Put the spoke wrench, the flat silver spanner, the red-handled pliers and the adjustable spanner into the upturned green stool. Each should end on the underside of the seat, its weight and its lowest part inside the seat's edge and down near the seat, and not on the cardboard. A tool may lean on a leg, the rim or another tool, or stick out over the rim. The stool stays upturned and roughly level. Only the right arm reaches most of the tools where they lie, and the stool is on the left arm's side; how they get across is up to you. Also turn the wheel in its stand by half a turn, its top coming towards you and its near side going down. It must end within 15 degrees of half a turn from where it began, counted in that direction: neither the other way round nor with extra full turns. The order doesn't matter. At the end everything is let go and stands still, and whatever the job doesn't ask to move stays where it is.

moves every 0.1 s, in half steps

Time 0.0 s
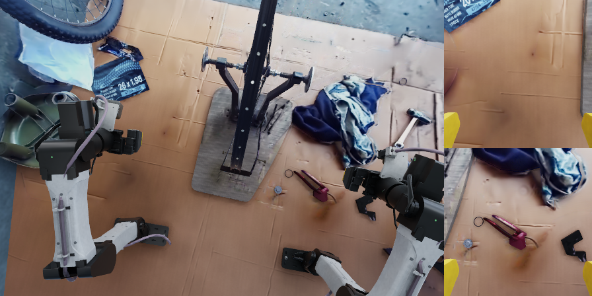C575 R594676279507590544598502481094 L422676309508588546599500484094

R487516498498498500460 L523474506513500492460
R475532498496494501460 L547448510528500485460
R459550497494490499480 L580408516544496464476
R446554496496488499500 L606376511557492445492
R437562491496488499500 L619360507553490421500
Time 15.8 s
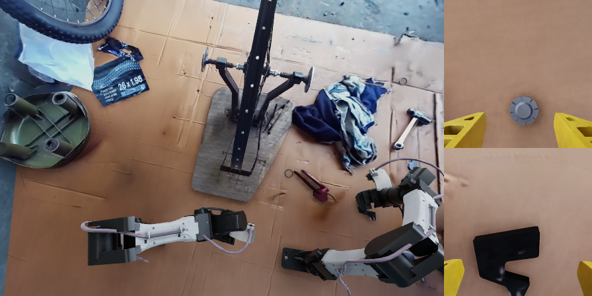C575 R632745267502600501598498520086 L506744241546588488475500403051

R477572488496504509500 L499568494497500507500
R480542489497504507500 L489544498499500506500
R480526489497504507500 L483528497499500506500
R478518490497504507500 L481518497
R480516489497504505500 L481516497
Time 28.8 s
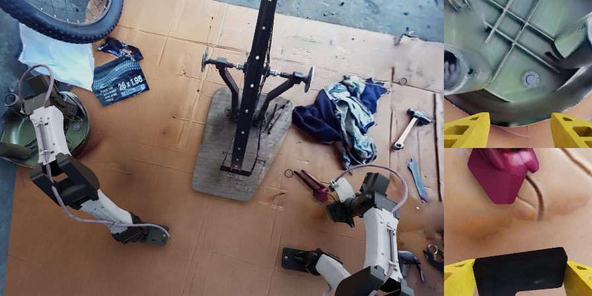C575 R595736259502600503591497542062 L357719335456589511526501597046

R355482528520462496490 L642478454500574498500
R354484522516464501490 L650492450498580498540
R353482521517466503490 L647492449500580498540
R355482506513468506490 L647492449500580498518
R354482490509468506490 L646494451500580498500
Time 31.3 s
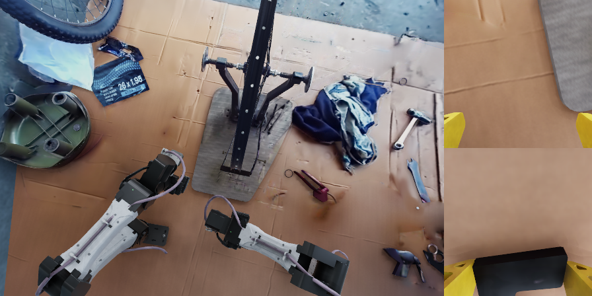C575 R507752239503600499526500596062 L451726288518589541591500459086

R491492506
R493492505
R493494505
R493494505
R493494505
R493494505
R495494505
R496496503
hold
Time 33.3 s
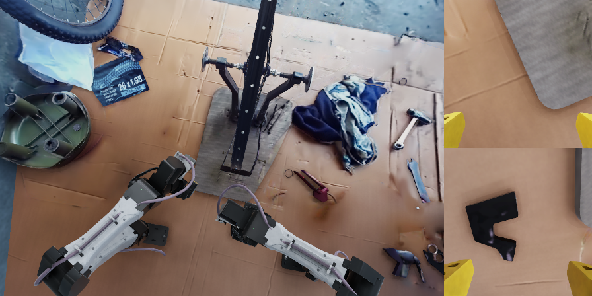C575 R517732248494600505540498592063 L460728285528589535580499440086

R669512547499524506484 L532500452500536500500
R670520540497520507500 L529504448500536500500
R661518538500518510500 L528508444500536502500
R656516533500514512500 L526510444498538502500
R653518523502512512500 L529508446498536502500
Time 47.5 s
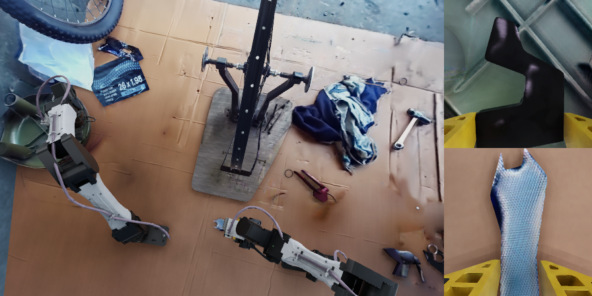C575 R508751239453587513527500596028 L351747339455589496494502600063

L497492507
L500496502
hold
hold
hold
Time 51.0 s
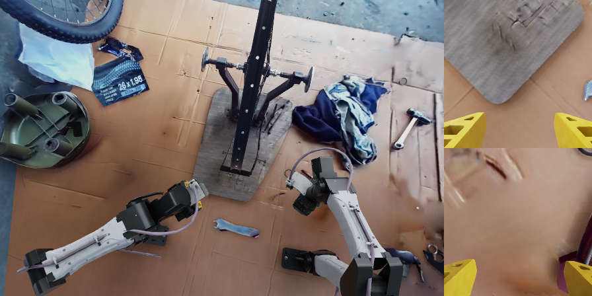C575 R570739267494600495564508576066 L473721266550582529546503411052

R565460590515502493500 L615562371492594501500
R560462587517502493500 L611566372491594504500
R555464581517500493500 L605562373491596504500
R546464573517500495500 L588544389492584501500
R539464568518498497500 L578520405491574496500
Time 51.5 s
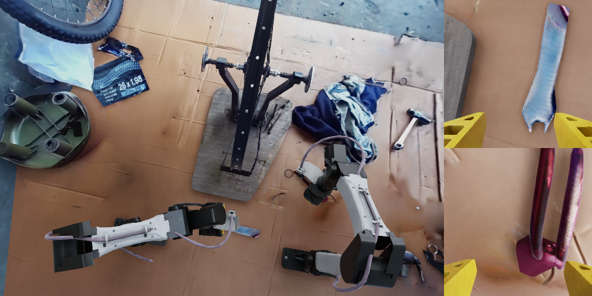C575 R580738275499600490568507573066 L495734248552585498493502400052

R527462560520496498500 L549500432492550491500
R516462554520496500500 L524494453493532493500
R509464549520496500500 L508492464491520494500
R507464550523496502500 L507492470491514496500
R507464550523496502500 L505494471491512496500
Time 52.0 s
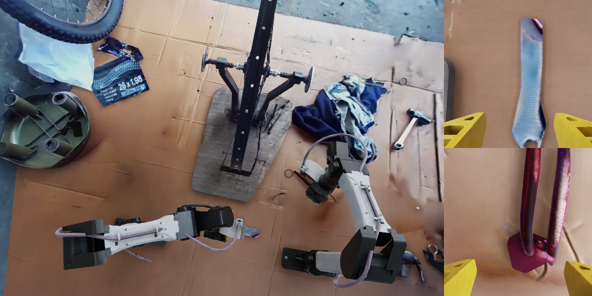C575 R582738276500600490569507572066 L499735245553584490480502402052

R507464550523496502500 L505494473491510496500
R505468540519496503500 L504496477493508497500
R501478526513498502500 L501498486495504497500
R499484516511498502500 L501498492
R498488511509500503500
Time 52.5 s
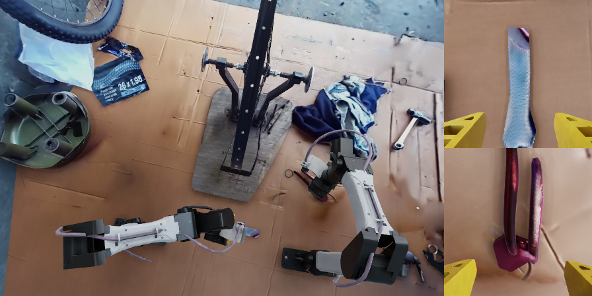C575 R583735280500600497567502574066 L500734242554583486476499403052

R497490507
R498494502 L496502501
L496502501
L496502501
L496502501
L496502501
L496502503
L496502501
L496502501
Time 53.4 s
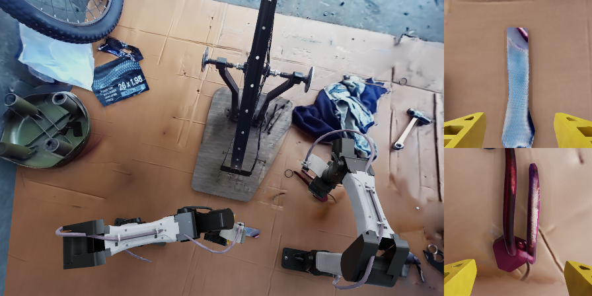C575 R583734281499600499567502574066 L500734242554583485475499403052

hold
hold
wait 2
R496528501 L510528500
R492556501 L522556498
R490586488492500499500 L526588495499498508500
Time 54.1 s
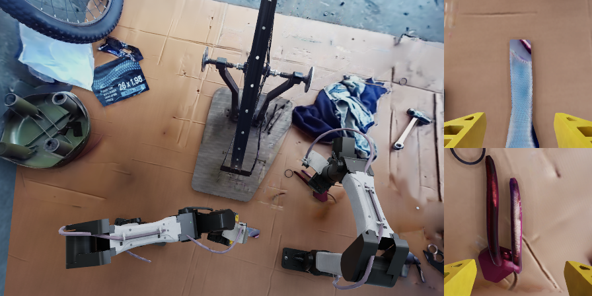C575 R583736286501600507567495574066 L504737241558580486475501403052

R486612466480502502500 L521612492499498516500
R487606464478500502500 L515596495499498514500
R488588466480500502500 L512574498500498510500
R488560470484500501500 L502546502499498508500
R488544468484500501500 L496530501501498508500
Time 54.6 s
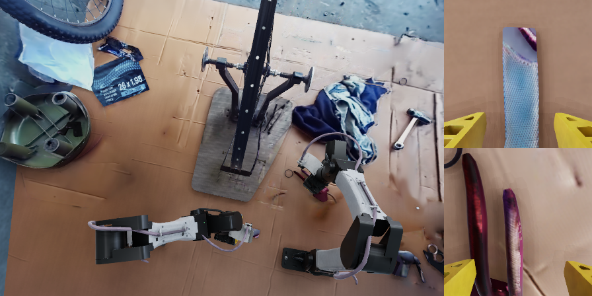C575 R583748286500600505568496573066 L508750240556582485476499403052

R489536463484500501500 L494522501501498508500
R489536463484500501500 L494520501501498506500
R489536463484500501500 L494520503501500506500
R487536464484500501500 L494520503501500506500
R489536463484500501500 L494516501
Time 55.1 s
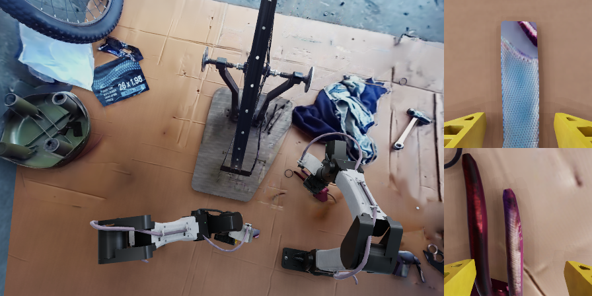C575 R583748286500600505568496573066 L507751240554583486476499403052

R490536465484498501500 L498508502
R490536465484498501500 L498506502
R490536465484498501500 L498506502
R490536465484498501500 L498506500
R490536465484498501500 L498504500
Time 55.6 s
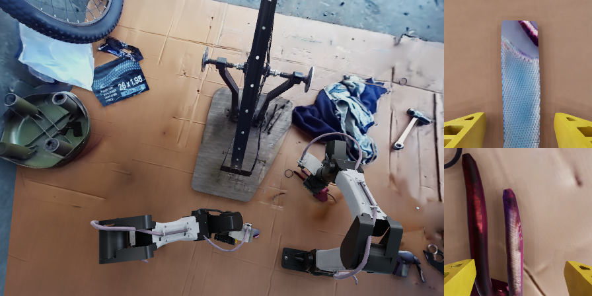C575 R583748286500600505568496573066 L508752240554583486476499403052

R490536465484498501500 L498506500
R490536465484498501500 L498504500
R490536465484498501500 L498504500
R490536465484498501500 L498504500
R490536465484498501500 L498504500
R490536465484498501500 L498504500
R500500500500500500500 L500500500
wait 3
R500478498
R499454496
R500424502
R502404514508500499500
R501410518512500498500
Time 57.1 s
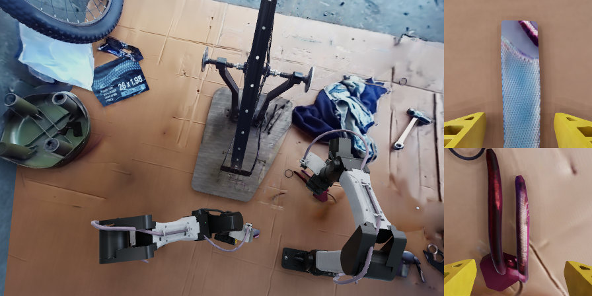C575 R583738285500600502568498573066 L508752240554583486476499403052

R501426514510500498500
R500454510
R499472508
R499482506
R501484506
R499484506
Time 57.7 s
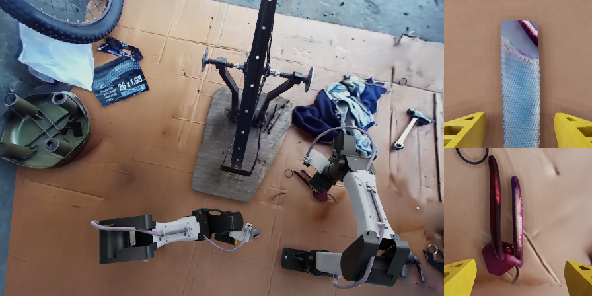C575 R583732285500600504568497573066 L508752240554583486476499403052

R499484506
R499486506
R499490504
R500496502
hold
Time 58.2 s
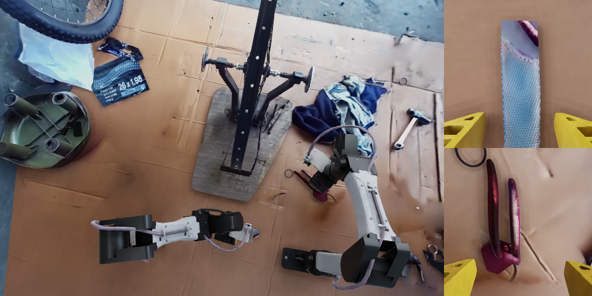C575 R583730286501600506568495573066 L508752240554583486476499403052

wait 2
R494532487494498501500
R489564475488498502500
R487602462484498501500
R487630450478498502500
R490622455478500502500
R495602462480500502500
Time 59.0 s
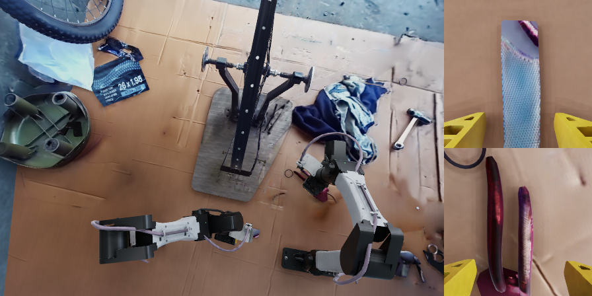C575 R581744285500600505567497574066 L508752240554583486476499403052

R499566472484500501500
R499546470486500501500
R499536470486500501500
R499534470488500500500
R499534470488500500500
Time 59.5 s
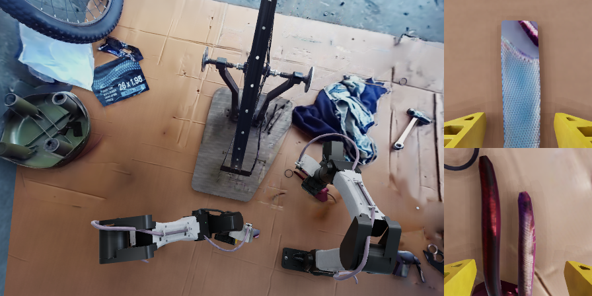C575 R581748284500600503567498574066 L508752240554583486476499403052

R499534470488500500500
R500526476488500500500
R499514486494500501500
R501506494
R501502496
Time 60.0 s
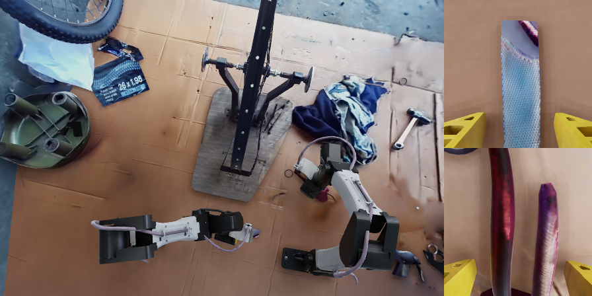C575 R581752281500600498567501574066 L508752240554583486476499403052

R501502496
R501502496
R501502496
R499502496
R499502496
R501502496
R501502496
R501502496
R501502496
R499502496498500500460 L500500500500500498460
R499502496498500500460 L500500500500500498460
R499502496498500500460 L498502500500500498470
R499502496498500502460 L498502498500500498472
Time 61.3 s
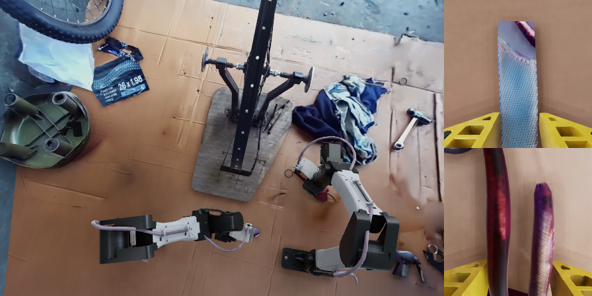C575 R581752282500600499567501574042 L508752240554583486476499403029

R499488496498500502460 L496466501500500500472
R497472496498500500460 L494430501500498500472
R496450499 L473386519501486496490
R497428509 L467354541501474486490
R490408524518498499490 L451352568504454475490
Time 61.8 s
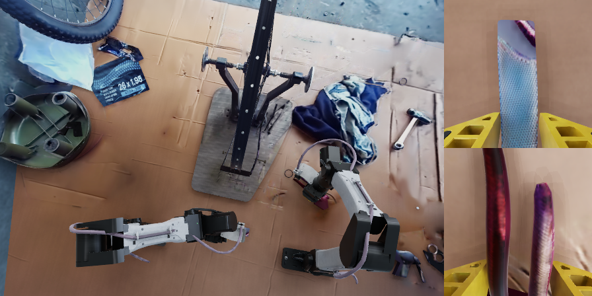C575 R580749274499599488567510574042 L497741242546588489482497402029

R480392536530494497490 L429376592505438473490
R462400525534490498490 L401408601504430479490
R447418510532490498490 L379436603502426489490
R435442491529488501490 L379440605502426489490
R429466468523488502490 L383438607506428487490
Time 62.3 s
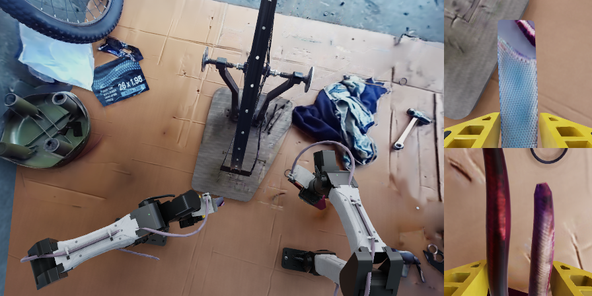C575 R571737272500600501560499580042 L473726261549586514530499405029

R428478462519490505490 L381442607508430488490
R429478466519492505490 L381448605508434488490
R428476470519492507490 L380448601510438490490
R426476471518492509490 L383444596512444488490
R425476469516492509490 L380442587516448487490
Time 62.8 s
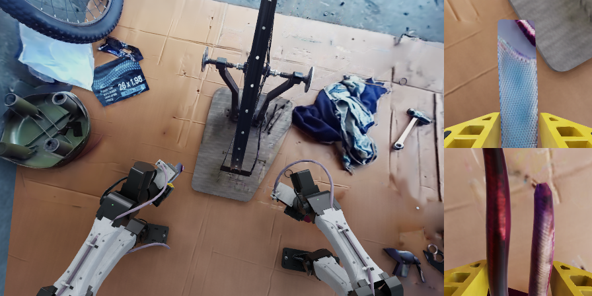C575 R557737260499600505549496587042 L444722281532587538578498437029

R423478469514492510490 L375446582517450491490
R423478467510494508490 L370456570517452493490
R423480465506494509490 L366462569515452495490
R423480465503496508490 L360464568518450497490
R422480463501496506490 L357460573518448501490
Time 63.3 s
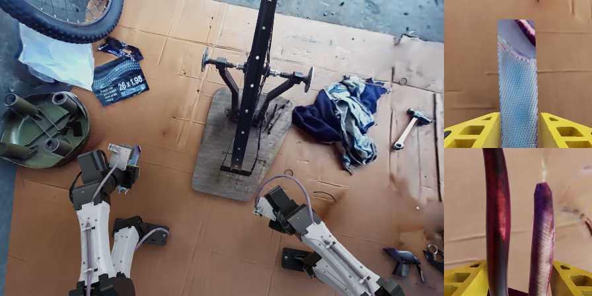C575 R542737250497600505538497592042 L413722294513587548598497479029

R419480468499496504490 L352460572519446503490
R413478477498496502490 L346460571517442503490
R401472492501496504490 L340462568515436503490
R390466498503496506490 L335462566513430504490
R388466500503494504490 L331462563511428506490
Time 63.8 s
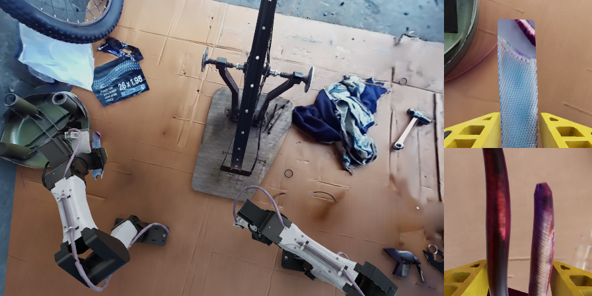C575 R530738243502600499530500596042 L386722306494586551599498515029

R388468498500494502490 L326462562511424506490
R392480499503498506490 L322462561511422506490
R394490499506502509490 L320462559512420508490
R408508498506504511490 L315460558512418508490
R417520503506504513490 L315458554512418510490
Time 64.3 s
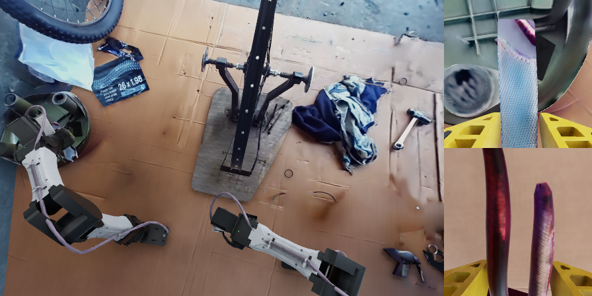C575 R513742239507600497524501597042 L350723321469586540579499562029

R438526507506506513490 L314456552510418510490
R450526507506504511490 L319458545510418510490
R467520506504504509490 L335458540510424512490
R480520502503502506490 L353456531510430512490
R486516502 L386454521510444512490
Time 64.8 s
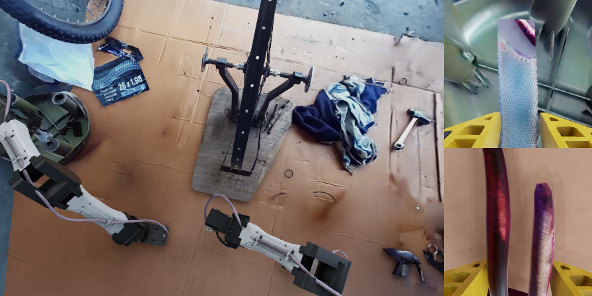C575 R508750240504600499526500597042 L321724333455587520545502589029

R484510503 L409452514513456514490
R484500503 L442454504511472514490
R484496503 L461454499510482512490
R484496503 L475458494508488511490
R484496503 L477460494508490511490
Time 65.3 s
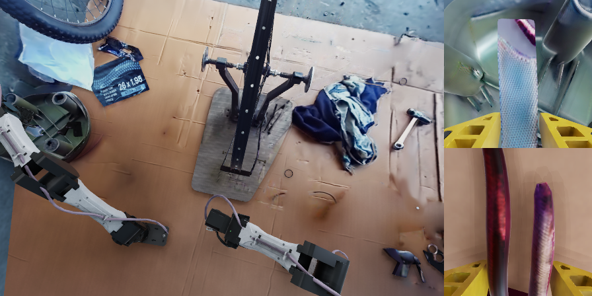C575 R508751240504600499526500596042 L314723335451586515533502594029

R484496503 L479464494508492509490
R486496502 L479464496508494509490
R494494501 L481464497508494509490
R494494501 L486472499505496507490
R494494503 L494480501505498505490
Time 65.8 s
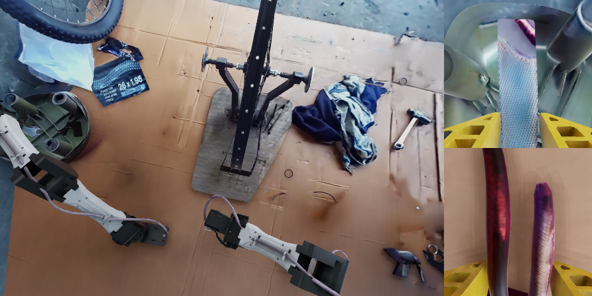C575 R507752240503600499527500596042 L312721334448584515530501595029

R494494503 L496484503
R494494503 L500488500
R494494503 L502490498
R494494503 L502490498
R494494503 L502490500
R494494503 L504490499
R494494503 L504490499
R494494503 L504490499
R494496503 L502492500
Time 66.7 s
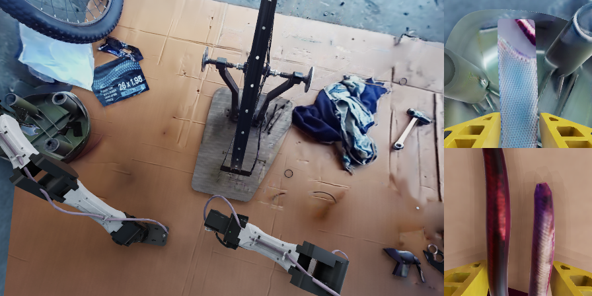C575 R507752240503600499527500596042 L311719334447583516530500595029

R494496503
R496496501 L502504500
L502506500
L502506500
hold
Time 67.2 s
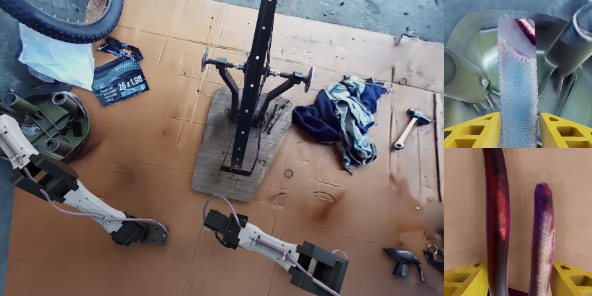C575 R506751240502600500527500596042 L311719334447583516530500595029

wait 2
L488520510
L476538523
L472566525
L474602523
L488640510492500491490
L500662498488500488490
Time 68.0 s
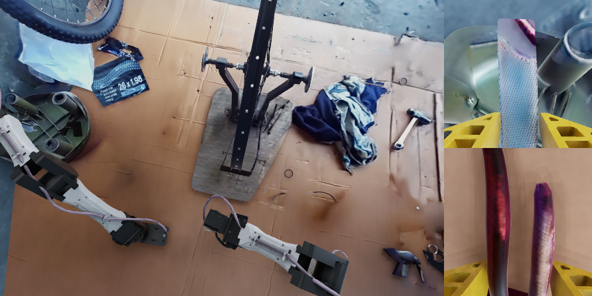C575 R506751240502600500527500596042 L306724339442579521530497595029

L505658493485500486490
L508642490487500486490
L507618493490500490490
L505604493490500492490
L505588493490500490490
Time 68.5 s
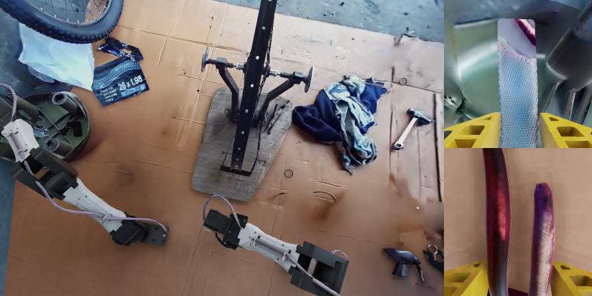C575 R506751240502600500527500596042 L307738338444580520530498595029

L507578493490500490490
L507570493490500490490
L507566493490500492490
L507566493490500492490
L507566493490500492490
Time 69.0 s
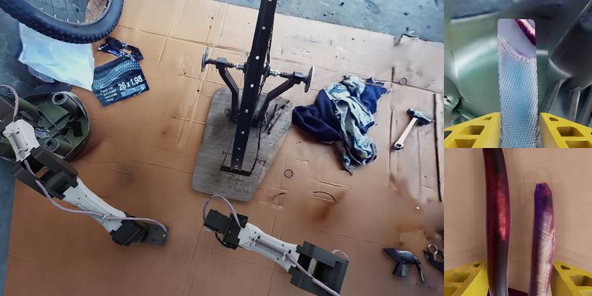C575 R506751240502600500527500596042 L307741338445581519530498595029

L505558493492500491490
L503538495495500495490
L502514498
hold
L498494500
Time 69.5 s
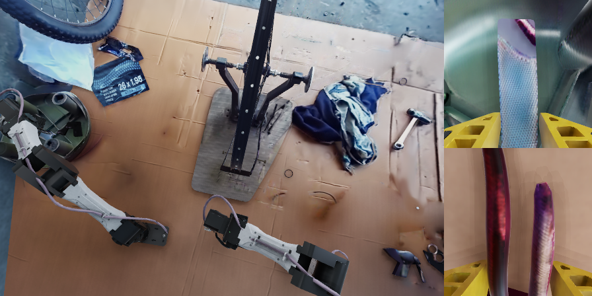C575 R506751240502600500527500596042 L308748337447584516530501595029

L498494500
L498494500
L498494502
L498494500
L498494502
L500494502
L500494502
L500494502
R500500500500500500519 L500494502500500500514
R500500500500500500519 L500494502500500500510
R500478502503500508519 L498460502500500500512
R504460501505500515500 L498428502
R509432503511504525507 L495380507505502503506
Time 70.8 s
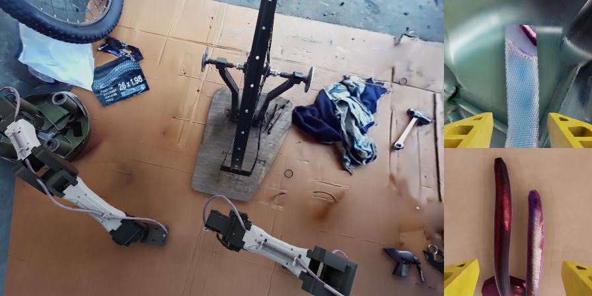C575 R504744241493600504527498596063 L309744336450586513530503595042

R520422500512506530506 L496346509507504507500
R537422503510518535500 L524348500508516509500
R544424508507528541500 L549354491510528510500
R550424517505540548480 L585394476507542505500
R550426519501544551480 L607434474505550503500
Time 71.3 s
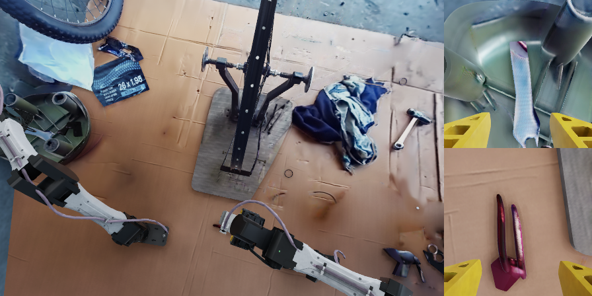C575 R507719244458589521540497592053 L316721332449583522540500592045

R551430521497548553490 L636474467502562498521
R549434524496550556500 L654496462497572496521
R547436524492550556500 L668494463499580496510
R545438526488548557500 L674486471502584500500
R540440529486546557500 L676482472504586501500
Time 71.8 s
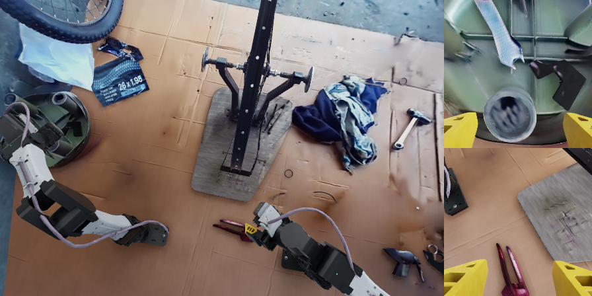C575 R517693251432558545564517575048 L344720319463584539573500569066

R536440532482544556500 L678484472504588501500
R531440537479540555500 L677488470504588501500
R526440544475538553500 L677492468504588499500
R521428549475534553500 L680496461504588499500
R520412553477532555500 L678498460504586499500
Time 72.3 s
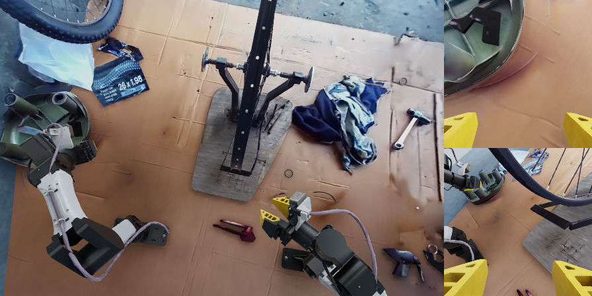C575 R525674259429532563570547554048 L376718308487584552597500525066

R515402558479528555500 L678498460506586499500
R511410563475524553500 L677498458506586497500
R507420570472520550500 L677498454506584497500
R505422574472516550500 L674498452506582497500
R502420579472512550500 L672500451506582497500
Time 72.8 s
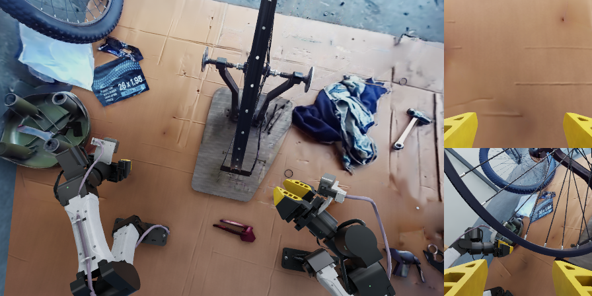C575 R529649271434512574556573539048 L409716297515584553596500473066

R501422581474510547500 L669504447503580495500
R497424584474506547500 L668510439501576494500
R496424588476504545500 L664514432499574494500
R496424590480500544500 L657520423495570495500
R498424592481498542500 L647526414493564497500
